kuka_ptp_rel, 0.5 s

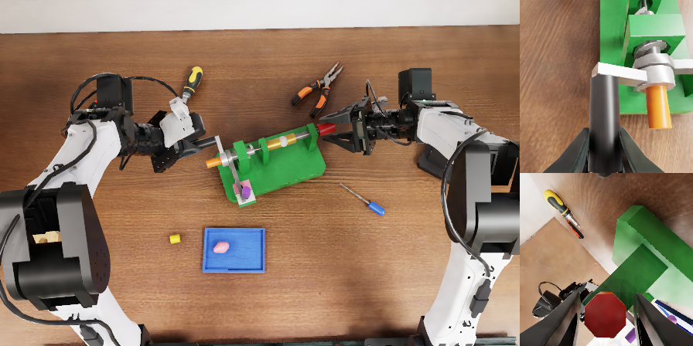R joints -1 125 80 -25 -63 61, 443 -111 81, 18 88 -43, -68 -21 -70, 38. L joints 3 112 75 -39 43 71, 402 160 96, 21 -67 -71, -96 -29 0, 18. Camera 39 34 883, 36 0 -93, -2 -100 -1

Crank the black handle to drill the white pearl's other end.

R: GRIP(38.3)
L: PTP_REL {A1 0.55, A2 3.64, A3 -7.77, A4 10.71, A5 0.84, A6 1.20}
L: GRIP(3.0)
